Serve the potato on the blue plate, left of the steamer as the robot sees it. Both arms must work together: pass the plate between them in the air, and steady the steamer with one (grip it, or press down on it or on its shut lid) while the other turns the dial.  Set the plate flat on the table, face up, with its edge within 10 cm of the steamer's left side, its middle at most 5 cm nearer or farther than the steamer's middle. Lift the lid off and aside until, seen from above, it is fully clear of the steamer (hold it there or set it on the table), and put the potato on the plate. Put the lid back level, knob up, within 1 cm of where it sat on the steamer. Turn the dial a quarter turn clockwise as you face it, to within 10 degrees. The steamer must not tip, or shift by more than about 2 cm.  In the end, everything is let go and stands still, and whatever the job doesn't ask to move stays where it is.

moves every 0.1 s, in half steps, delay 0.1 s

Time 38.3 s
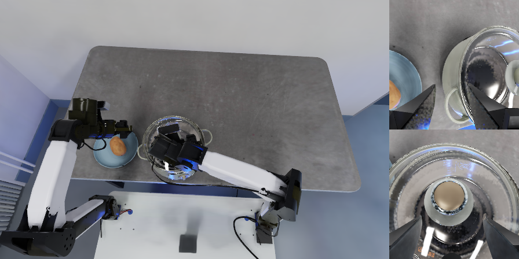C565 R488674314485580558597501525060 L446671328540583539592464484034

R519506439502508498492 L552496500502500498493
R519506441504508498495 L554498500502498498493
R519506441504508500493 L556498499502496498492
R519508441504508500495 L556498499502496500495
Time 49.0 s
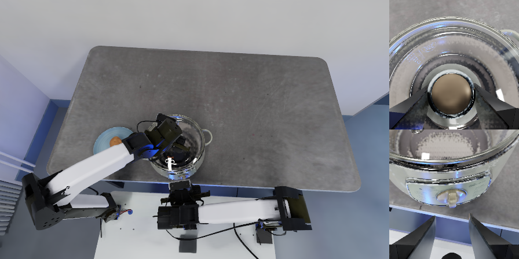C565 R496698283493576565599499513033 L486681326523582552591500459044

L504516496
L504512496
L504508496
L504504496
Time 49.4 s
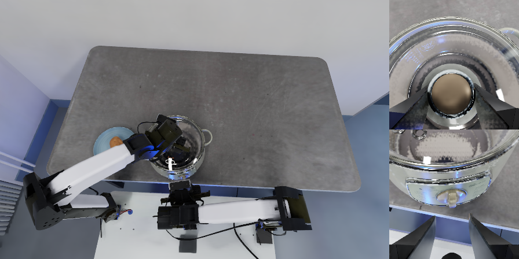C565 R496698283493576565599499513033 L486682326524582552591500459044

L502504496
L502506496
L502504496
L502504496
L502504496498502498514
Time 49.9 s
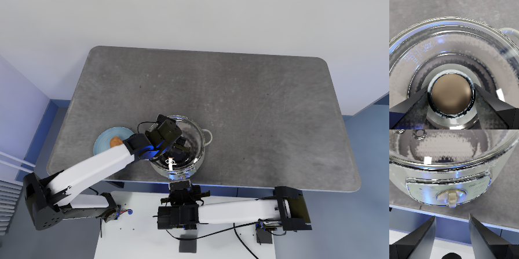C565 R496698283493576565599499513033 L486682326524582552591499459044

L502504496498502498507
L500504496498500500505
L494514492494500504500
L494512492494500504500
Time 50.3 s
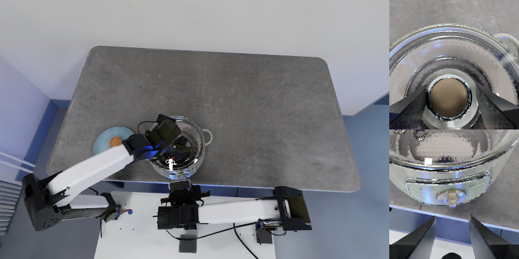C565 R496698283493576565599499513033 L487681326526581552591498458052

L496508494
L496506496
L498508496500500502505
L498510498500500502505
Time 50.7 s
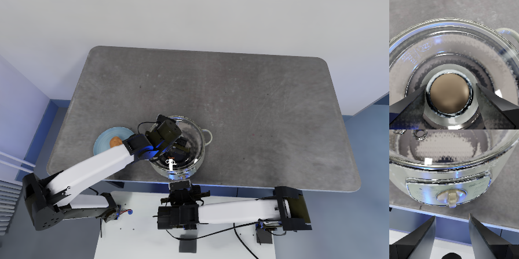C565 R496698283493576565599499513033 L487682325525582551591498458053

L498512498
L496516496
L496522494
L496522492
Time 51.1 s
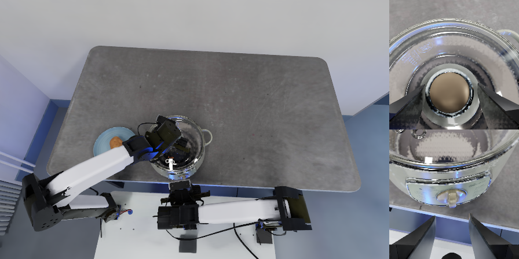C565 R496698283493576565599499513033 L487682326526580554591498459056

L496520490494502502500
L495520488492502504500
L497520488492502504500
L497518488492502504500
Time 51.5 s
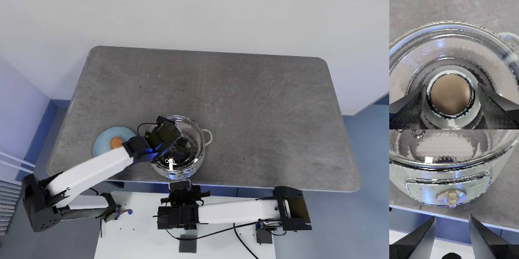C565 R496698283493576565599499513033 L487682326527579555591498459056

L497518488492502502500
L497518488492502502500
L495520488492502504500
L495518488492502504500
R498512510500502500495 L497516488492502502500
R497522518500502500495 L495516488492502502500
R495526520 L495516488492502502500
R495520516 L497516488492502504500
R495518514 L497518488492502504500
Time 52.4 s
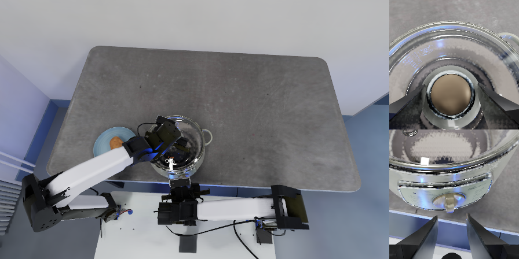C565 R496702286494575565599499511029 L487682326527579555591498459056

R495516512 L495516488494502502500
R494514510 L495516488494502502500
R496512508 L497516488492502504500
R496512508 L495516488492502504500
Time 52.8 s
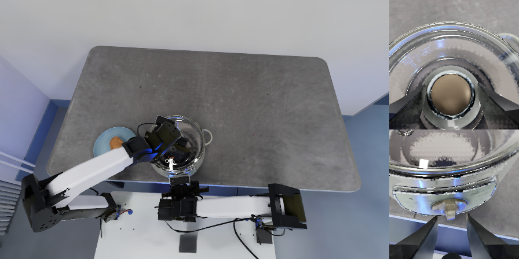C565 R496704288494575566599498511029 L487682326527579555591497459056

R496514508 L495516488492504504500
R496512506 L495516488494504504500
R496508502498498500471 L497516488492502502500
R496504502500500500471 L495518488492502504500
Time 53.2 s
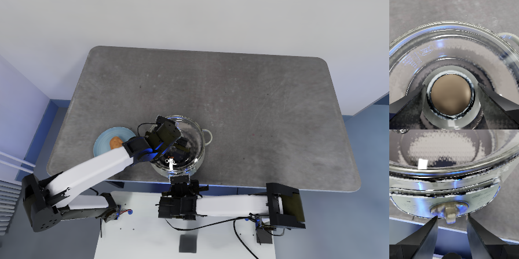C565 R494705289492576565599500512018 L487682326527579555591497459056

R502502504502500498482 L495516488492502504500
R502502504502500498482 L495516488492502504500
R502502504500500500482 L495516488492502502500
R502502504500500502490 L495514488494502502500
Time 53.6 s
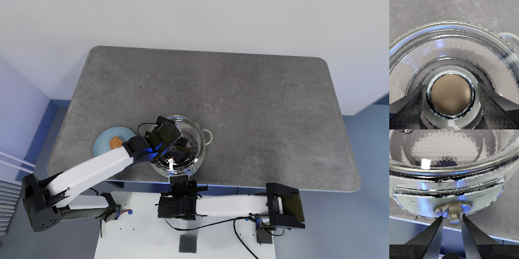C565 R495705289492576565599500512018 L487682326527579555591498459056

R502502502498502506490 L495516488494502502500
R500502502497502512490 L497516488492502504500
R500502500495504518490 L498514490492502504500
R498502500491504524490 L496514490494502504500
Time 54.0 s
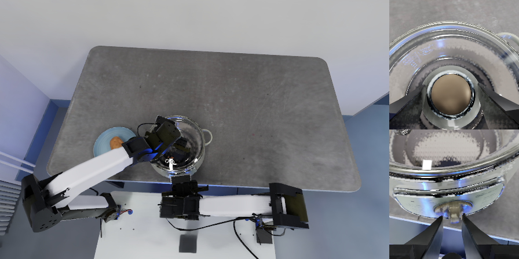C565 R494705289487575564599507512018 L487682326527579555591497459056

R498502500489504529490 L497514488494502502500
R498502498490506535490 L497514488494502502500
R498502500490506537490 L498514490494502504500
R498502500488506537490 L498514490494502504500
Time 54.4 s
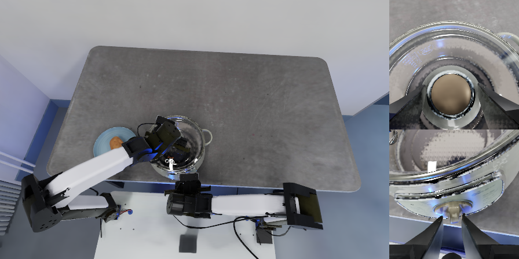C565 R494705289473574561596528509018 L487682326527579555591497459056

R496502500488506537490 L496514490494502504500
R496502498488506537490 L496514490494502502500
R496502500488506539490 L496514490494502502500
R496502498488506539490 L498514490492502504500
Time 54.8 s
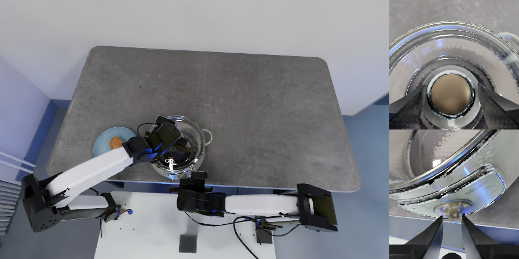C565 R494705289457570557586550503018 L487682326527579555591497459056

R496502498488506539490 L498514490492502504500
R496500498488504539490 L496514490494502502500
R496502498486504537490 L496514490494502502500
R496500498488504537490 L498516490494502502500
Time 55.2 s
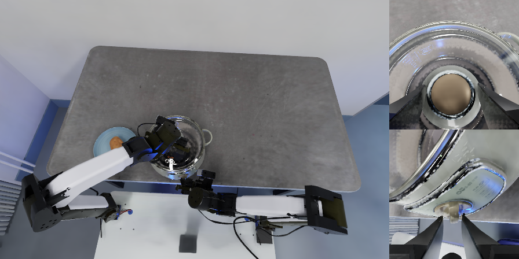C565 R494704289443561555571570497018 L487682326527579555591497459056

R496502498486504537490 L498514490494502502500
R496502498486504539490 L498514490494502504500
R496500498488504539490 L498514490492502504500
R496500498488504537490 L496514490492502504500
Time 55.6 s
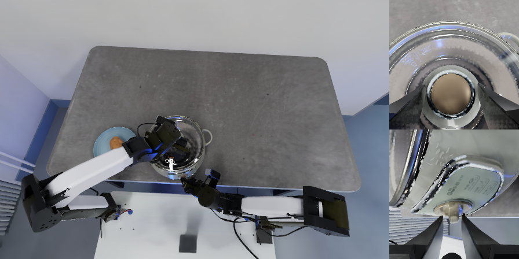C565 R493704289431549553551585489018 L487682326527579555591498459056

R496500498488502537490 L495514488494502502500
R498500498488502537490 L495516488494502502500
R498500498488502537490 L498516490494502502500
R498500498488502535490 L498514490494502504500
